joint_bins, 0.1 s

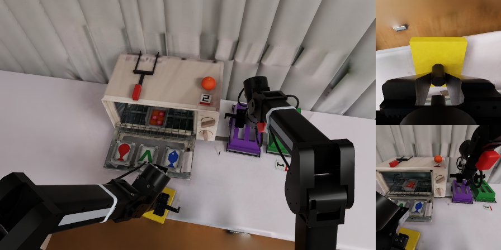R joints 12 133 104 -39 5 16, 519 -142 86, 36 -3 -93, 6 100 -1, 31. L joints -33 92 30 -8 -8 -17, 241 125 41, 31 -6 -95, 20 98 0, 22. Camera 47 -2 793, 53 8 -84, 14 -99 0

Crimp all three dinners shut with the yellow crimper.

128 128 128 128 128 128 94 128 128 128 128 128 128 46
